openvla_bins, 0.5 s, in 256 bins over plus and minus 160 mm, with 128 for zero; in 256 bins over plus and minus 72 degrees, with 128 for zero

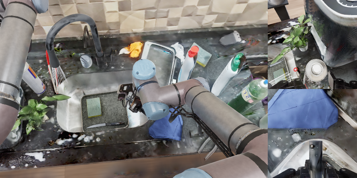R 32 81 1007, -1 47 88, -67 65 -35, 26. L -457 -128 893, -9 73 67, -97 -22 11, 50. Camera 1003, 0 -44 -90

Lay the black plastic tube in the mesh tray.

47 144 197 123 101 81 0 128 128 128 128 128 128 147
